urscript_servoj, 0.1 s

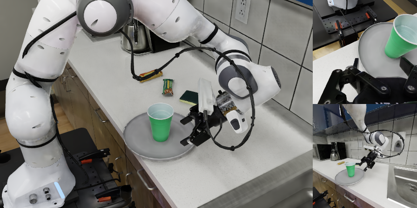R joints -9 28 -14 -105 16 86 -4, 418 -103 94, -59 43 -68, 50 86 11, 88. Camera -30 -799 818, 37 72 -59, 89 -46 -1
servoj([-0.1499, 0.4896, -0.2397, -1.8408, 0.2742, 1.4984, -0.0718])
rq_move(0)

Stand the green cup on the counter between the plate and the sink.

servoj([-0.2211, 0.7406, -0.2297, -1.5905, 0.4612, 1.2499, 0.0988])
